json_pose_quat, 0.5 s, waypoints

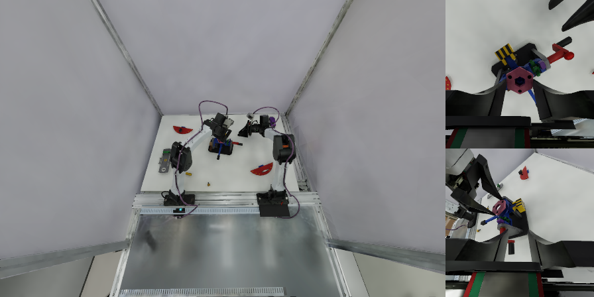R 457 -114 123, 19 96 -20, 83 -27 -49, 45. L 407 21 131, 37 -32 -87, -66 -75 0, 60. Camera -146 2 970, 49 1 -87, -1 -100 -2
{"right": {"position": [0.457, -0.114, 0.123], "rotation": [0.514, -0.707, -0.317, -0.367], "gripper": 0.045}, "left": {"position": [0.407, 0.021, 0.131], "rotation": [0.089, 0.905, -0.342, 0.238], "gripper": 0.060}}

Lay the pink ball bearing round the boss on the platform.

{"right": {"rotation": [0.515, -0.707, -0.317, -0.367], "gripper": 0.044}, "left": {"position": [0.408, 0.020, 0.125], "rotation": [0.089, 0.904, -0.343, 0.240], "gripper": 0.019}}
